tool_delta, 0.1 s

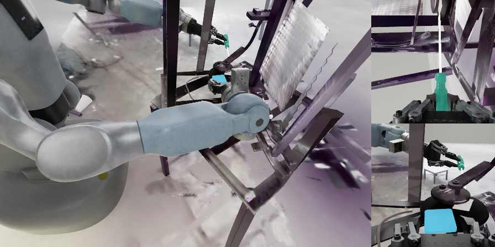R 128 410 595, -5 33 94, 100 -2 6, 61. L 182 394 863, 82 17 -54, -12 98 13, 18. Camera 1026, 0 74 67, 100 0 0

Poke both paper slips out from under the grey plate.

R498500501501500500501 L500500500500500500482
